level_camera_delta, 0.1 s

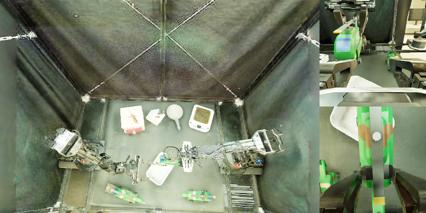R 115 1022 168, -32 95 1, 4 0 100, 44. L -35 1048 109, 99 10 -5, -5 1 -100, 62. Camera 1244, 0 90 43, 100 0 0

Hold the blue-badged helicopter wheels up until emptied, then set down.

R504493476501501503456 L500500500500500500501
